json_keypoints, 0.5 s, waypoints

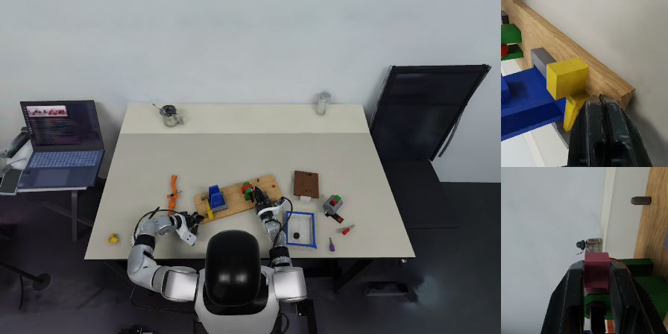R 406 -67 68, 95 33 -1, -1 -1 -100, 15. L 304 143 24, 42 -65 -63, -33 53 -78, 0. Camera -180 -18 1068, 57 -2 -82, 0 -100 2
{"right": {"points": [292.3, -106.6, 69.3, 405.8, -67.3, 85.6, 405.6, -67.7, 50.4]}, "left": {"points": [253.5, 221.2, 99.7, 300.9, 148.0, 16.6, 307.5, 137.4, 32.2]}}

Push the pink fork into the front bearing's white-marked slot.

{"right": {"points": [289.7, -99.5, 70.1, 402.6, -58.8, 79.0, 402.5, -59.1, 59.0]}, "left": {"points": [249.8, 222.5, 93.9, 294.5, 151.8, 7.3, 301.7, 140.7, 22.3]}}
